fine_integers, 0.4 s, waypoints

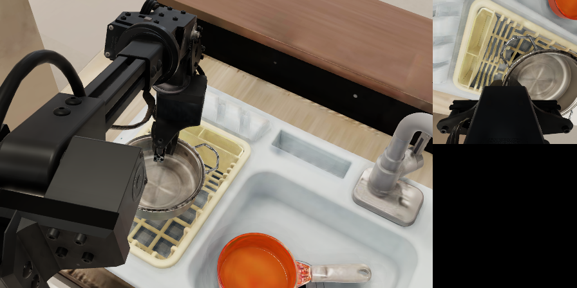R 258 97 125, -10 8 -99, -92 -38 6, 9. Camera -21 -126 614, 50 29 -82, 49 -87 0
25785,9707,12470,-25969,17452,1966,888

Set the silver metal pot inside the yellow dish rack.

25352,10104,11388,-26034,17488,2169,0
